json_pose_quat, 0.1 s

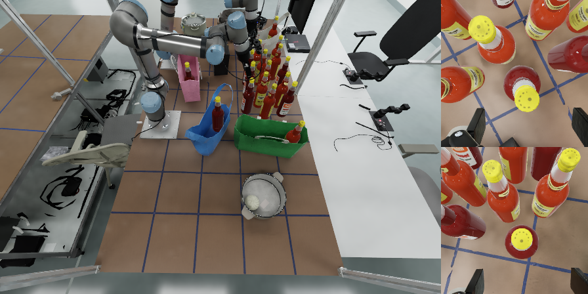R 574 -228 335, 29 10 -95, 20 -98 -5, 87. L 625 92 312, 15 -8 -99, -46 -89 0, 87. Camera 425 -1127 1007, 0 50 -86, 100 2 1
{"right": {"position": [0.574, -0.228, 0.335], "rotation": [0.038, -0.983, -0.095, -0.153], "gripper": 0.087}, "left": {"position": [0.625, 0.092, 0.312], "rotation": [0.019, 0.968, -0.234, 0.084], "gripper": 0.087}}

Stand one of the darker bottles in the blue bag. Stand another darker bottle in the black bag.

{"right": {"position": [0.591, -0.225, 0.319], "rotation": [0.049, -0.953, -0.160, -0.253], "gripper": 0.088}, "left": {"rotation": [0.019, 0.968, -0.235, 0.085]}}
